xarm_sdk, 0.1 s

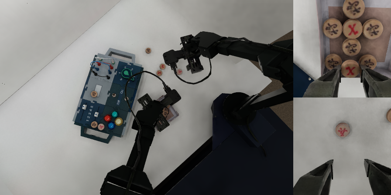R 266 -307 86, 0 0 -100, 90 -43 0, 40. L 200 -46 56, -1 1 -100, -99 11 1, 24. Camera 163 16 904, 13 -11 -99, -66 -75 0
right.set_servo_cartesian([266.3, -306.6, 86.0, -179.9, 0.0, 64.6])
right.set_gripper_position(495)
left.set_servo_cartesian([200.4, -45.9, 56.3, 179.4, 0.3, -96.1])
left.set_gripper_position(292)

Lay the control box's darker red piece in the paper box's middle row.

right.set_servo_cartesian([266.4, -306.5, 86.1, -179.8, 0.1, 64.6])
right.set_gripper_position(503)
left.set_servo_cartesian([199.1, -44.8, 53.2, 179.3, 0.5, -95.6])
left.set_gripper_position(236)
